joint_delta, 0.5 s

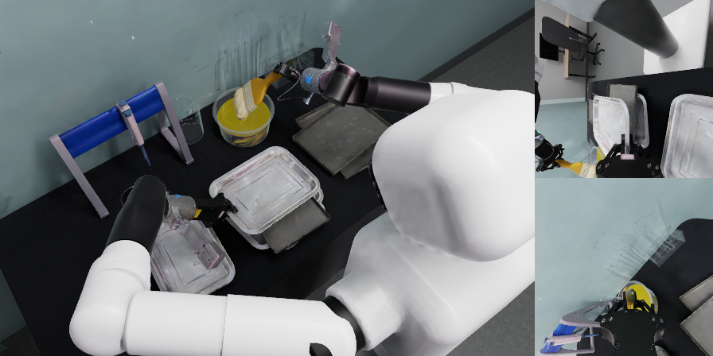R joints 62 40 -65 -93 120 -18 -55, 639 -164 231, 87 2 -50, -38 -63 -68, 12. L joints -101 53 128 -84 30 -54 4, 398 151 139, -8 -71 -70, -6 70 -71, 9. Camera -82 375 1103, 44 -31 -84, -57 -82 0

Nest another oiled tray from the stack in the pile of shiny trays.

R403474506558479450631488 L481685512347456609411491
